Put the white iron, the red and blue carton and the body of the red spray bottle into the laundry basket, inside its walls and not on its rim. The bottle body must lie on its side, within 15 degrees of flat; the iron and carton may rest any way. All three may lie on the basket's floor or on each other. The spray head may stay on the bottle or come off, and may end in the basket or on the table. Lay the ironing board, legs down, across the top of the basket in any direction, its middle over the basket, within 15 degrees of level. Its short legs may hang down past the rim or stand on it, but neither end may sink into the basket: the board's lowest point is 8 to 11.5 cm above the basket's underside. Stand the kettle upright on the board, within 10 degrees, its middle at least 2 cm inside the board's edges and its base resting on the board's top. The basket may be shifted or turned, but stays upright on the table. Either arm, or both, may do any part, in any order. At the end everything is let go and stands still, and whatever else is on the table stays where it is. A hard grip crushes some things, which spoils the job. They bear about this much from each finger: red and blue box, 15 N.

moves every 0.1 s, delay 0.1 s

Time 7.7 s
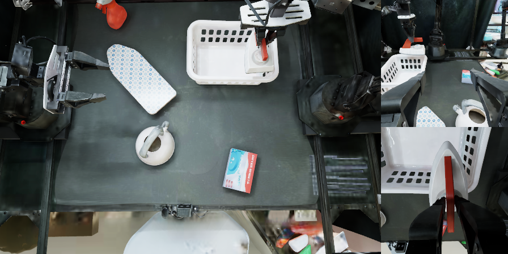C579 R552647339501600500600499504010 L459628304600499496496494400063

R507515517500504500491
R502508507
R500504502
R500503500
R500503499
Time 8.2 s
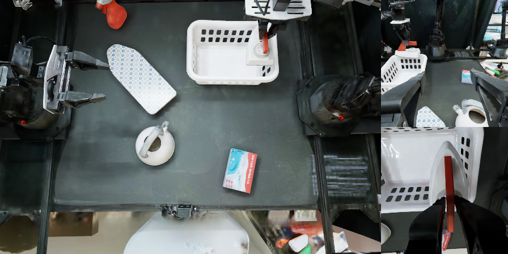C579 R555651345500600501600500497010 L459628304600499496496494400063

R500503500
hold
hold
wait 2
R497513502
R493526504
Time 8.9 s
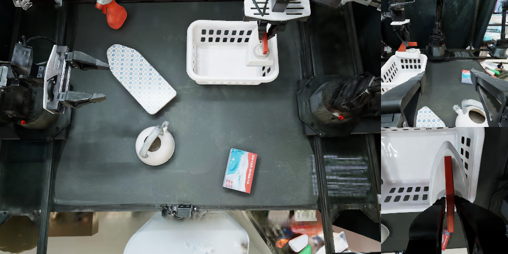C579 R555653345501600500600499498010 L459628304600499496496494400063

R493540504
R495548502
R498549500500501500491
R499546499
R499536498
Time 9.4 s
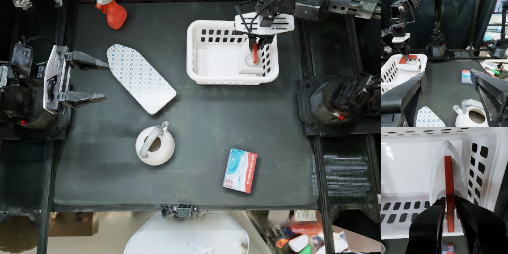C579 R553671346501600500600499498010 L459628304600499496496494400063

R500528499
R500523498
R500521498
R501513498
R501505498
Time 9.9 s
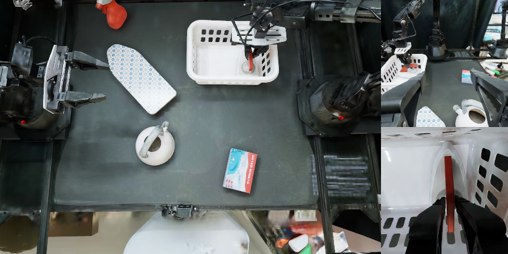C579 R552682346501600500600499498010 L459628304600499496496494400063

R500501498500500500525
R500500498500500500525
R500500498500500500519
R500500498
hold
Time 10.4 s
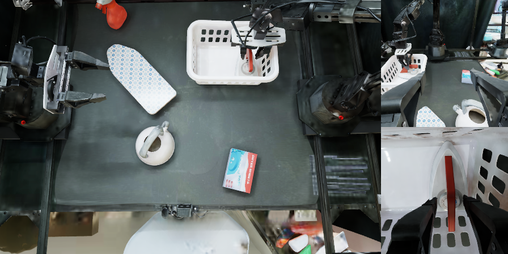C579 R552683346501600500600499498034 L459628304600499496496494400063

hold
hold
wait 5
R500487500 L496491512503496493500
R500475500 L491483524505492487500
R498459501 L484481545510485483500
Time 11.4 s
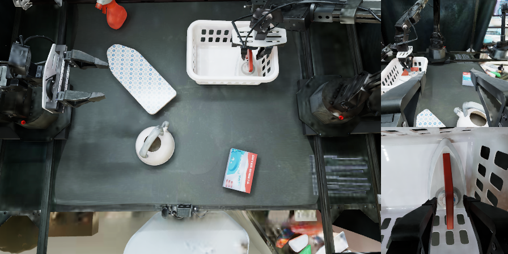C579 R553682345502600499600498498034 L458625306600494498497495400063

R496449501 L478483559514480482500
R495454496503493502500 L474492568515478488500
R495464490504485504500 L472500569515478495500
R494477483505476505500 L473508571509481505500
R493485480506472506500 L473509570504486509500
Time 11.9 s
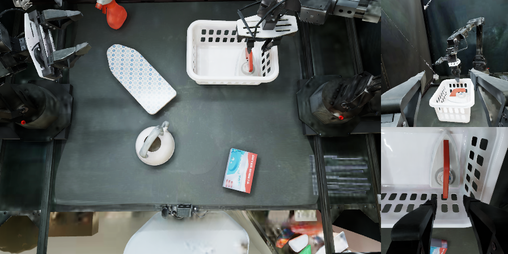C579 R553665342500600501600500509034 L447618333593471524528511405063

R495493476506470506500 L473507570496498513500
R495498474506468506500 L473504570490507514500
R495499473506468506500 L473512565485519517500
R495500473506468505500 L476519558483529518500
R495501473506468505500 L479536548489521511500
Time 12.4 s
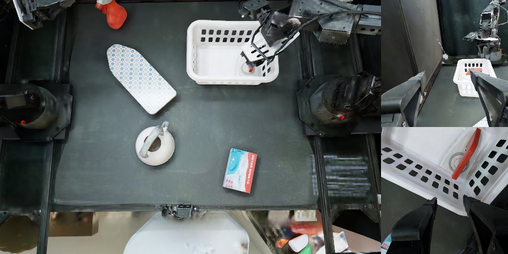C579 R551662330488599506584506555034 L436621364598493518518505402063

R495502473506468506500 L481551540495509505500
R495503472506467506500 L485562533
R495504473506468506500 L487567530
R495506474506468506500 L487569528
R495509474506469506500 L487570528
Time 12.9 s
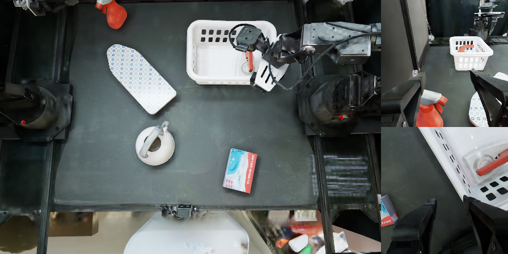C579 R550663318476597506545506589034 L429647380600501504504498400063

R495510475505470505500 L487569528
R494511476505471505500 L488568526
R495509481504477504500 L489553522
R496507486503483503500 L491539516
R497504492501491502500 L494518509
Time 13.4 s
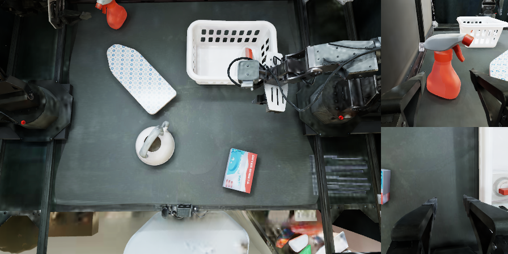C579 R549667308468595501503500600034 L425676390600500504504497400063

R498502497500497501500 L495505505
R498501499 L496498503
R498501499 L497497502
R497500500 L497497502
R498501500 L497496501
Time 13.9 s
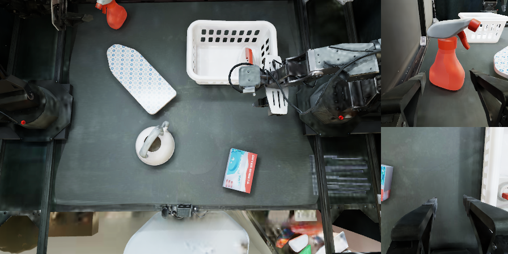C579 R549668306466594500499499600034 L424680392600500504504497400063

L497496501
L498496501
L500496500
L501496500
L501498499
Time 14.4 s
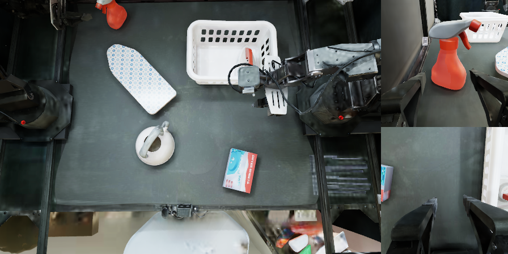C579 R549668306467594500498500600034 L423680392600501505505498400063

hold
hold
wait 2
L515501499501497500500
L530501498501495500500
L539500497500497500500
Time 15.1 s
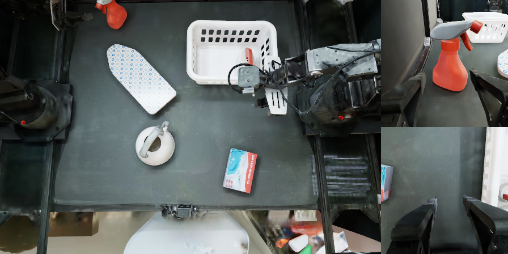C579 R549668306467594500498500600034 L425680393600501508508499400063

L540500497499498500500
L534500500
L530500501
L519501501
L510500500
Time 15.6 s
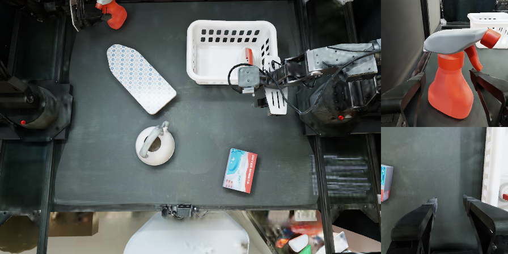C579 R549668306467594500498500600034 L441680392599501511511498401063

L503501500500500500460
L501500500500501500460
L501500500500501500460
L501500500500501500460
L501500500500501500460
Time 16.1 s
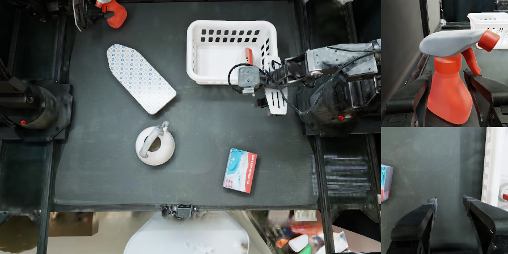C579 R549668306467594500498500600034 L442680392599501511511499401045

L501500500500501500460
hold
hold
hold
hold
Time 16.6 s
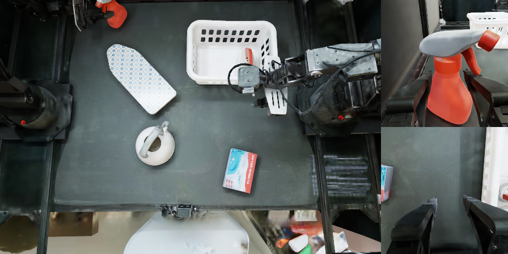C579 R549668306467594500498500600034 L442680392599501511511499401045

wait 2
L500488500
L501474500
L512465494507495507490
L523464487513490515490
L536465481518487520490
L541467478522487521490
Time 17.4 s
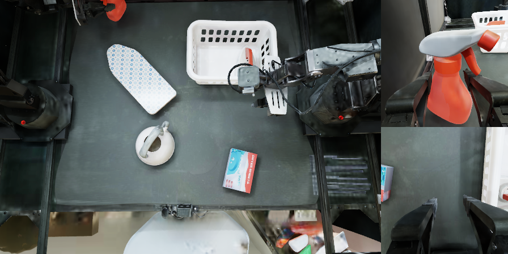C579 R549668306467594500498500600034 L449666390597513521519513403045

L542469477521488520490
L541470478519489518490
L542476477514490516490
L542480478509491514490
L545489477503493515490
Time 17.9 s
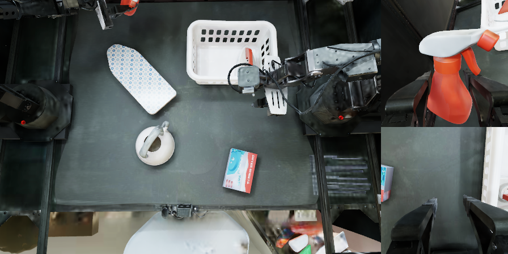C579 R549668306466594500498500600034 L467655381587530538523543413045

L548492478501493516490
L551495477497494517490
L552499475493494517490
L552501476490494519490
L552502475488495519490
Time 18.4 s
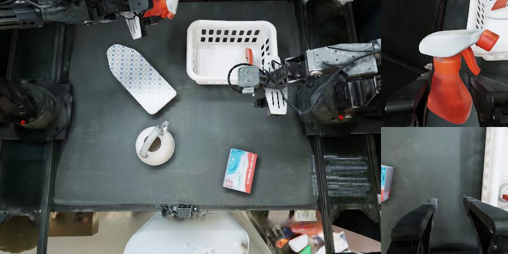C579 R549668306466594500498500600034 L489653370573552544518547414045

L553503472484496519490
L553503472482497518490
L553501472481499517490
L553501471479501516490
L551500472479505514490
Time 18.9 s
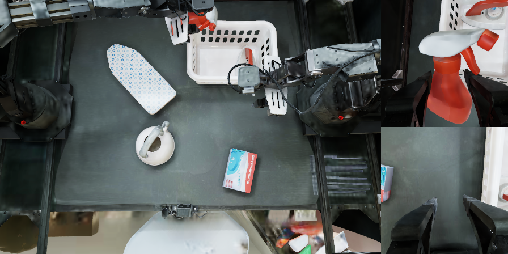C579 R549668306466594500498500600034 L513654359553580529511528405045

L550498472479509512490
L539496478484510507490
L529495483488509503490
L516494492494505501490
L507492497498502499490
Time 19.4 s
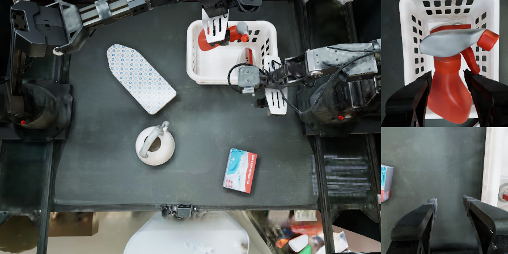C579 R549668306466594500498500600034 L531656349542591502498503400045

L502493501
L501493501
L500493502
L500493501
L500493501
L500493501
L500494501
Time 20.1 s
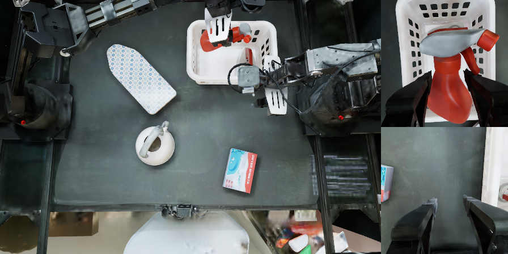C579 R549668306466594500498500600034 L532656348543590500497501400045

L500494501
L499496502
L499496502
L499497501
L500496501
L499497501
L499498500
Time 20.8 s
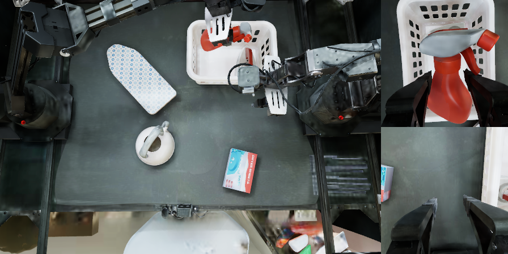C579 R549668306466594500498500600034 L532655348543590500497502400045

L499498501
hold
L499503500
L500502501
L500502500
L500503500
L500502500
hold
L500502500
L501515500499500502490
L503527502499501503490
L503543502498500504490
L503558502498500506490
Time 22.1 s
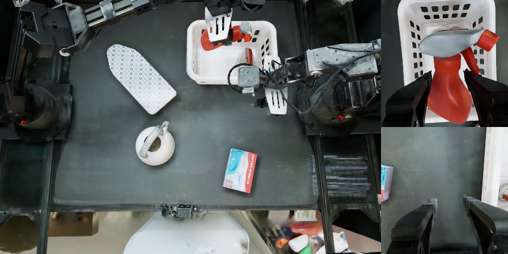C579 R549668306466594500498500600034 L533657349543590500497502400045

L501562501498500506490
L500564500498500506490
L499558499497500505490
L499551499498500505490
L499542499498500504490
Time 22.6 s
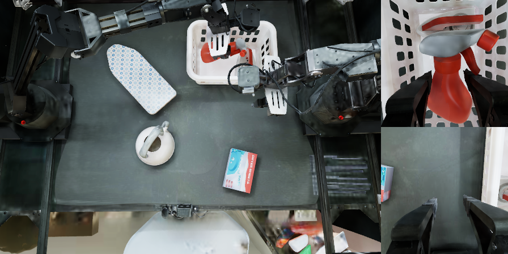C579 R549668306466594500498500600034 L533678349538593498496500400045

L498537499499500503490
L498533499
L499531498
L496527499499500503490
L495524498499500504490
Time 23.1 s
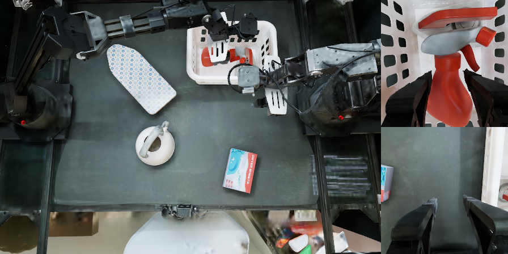C579 R549668306466594500498500600034 L534686349539592498497499400045

L495520498499500504515
L495519498499500504515
L495519498499500504512
L496514498499500503500
L497509498
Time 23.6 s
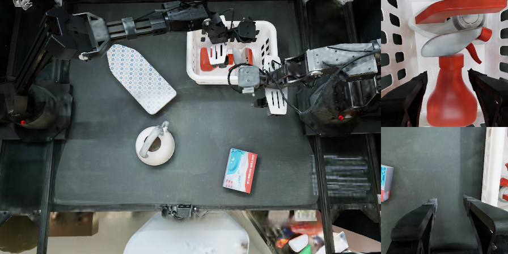C579 R549668306466594500498500600034 L533690349536593498496499400058

L499505499
L499503499
L500501499
hold
hold
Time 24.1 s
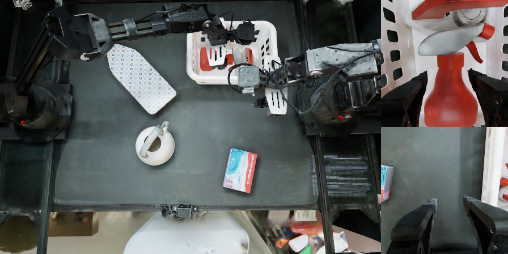C579 R549668306466594500498500600034 L532692349535594497496499400058

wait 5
R503502488501501502500 L501484500
R507505476501503503500 L501470500
R514509457501503506505 L502447501
R517511445502504508505 L502430502
R520513437503504509506 L501426491501500496500
R521514437504504510500 L499429482501500495500
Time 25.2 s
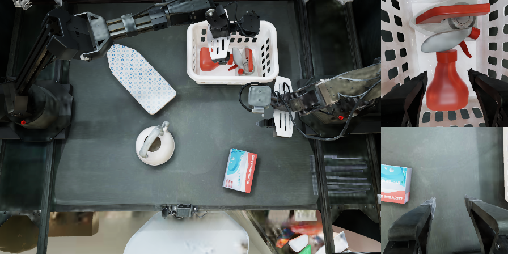C579 R554671287457590504511501599040 L532677348532595496496497400058

R521515439505504510506 L496450456500503493495
R520515440505504510505 L493468433500505492495
R518513442505505510506 L491480418500506491495
R515510441504505510500 L489487413500507491500
R511506454503504508500 L487490416500507492500
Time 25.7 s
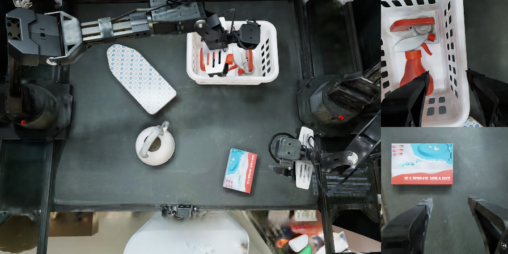C579 R562677262447584511521500598048 L529666327539592494492497400052

R508503466502503507500 L487491420500506492500
R503500483502502505500 L487494422499505492500
R500498493501501503500 L487497423499506492500
R499498498 L486508426499506492500
R498497500 L487516428500506492500
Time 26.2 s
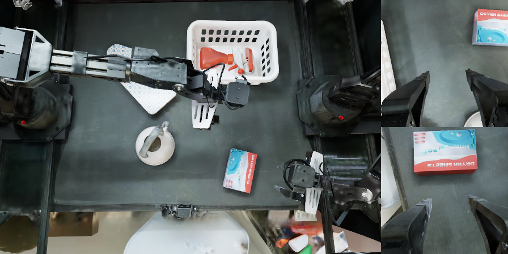C579 R566679251442580515524500597049 L524667292547587490484497401051

R499497500 L488526432500506492500
R499497500 L488530434499506492500
R499497500 L491528448499505494500
R499498499 L493526462500505496500
L496517480501503498500
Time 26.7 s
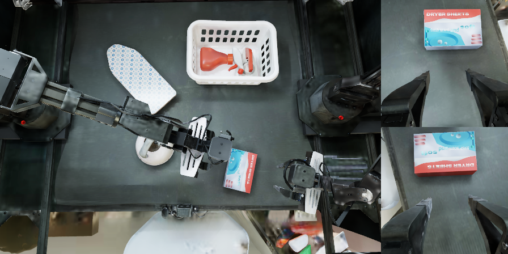C579 R565679251441580515525500597049 L520677265556582485476498403051

L497511492
L497507496
L497506498
L498506498
L498505497
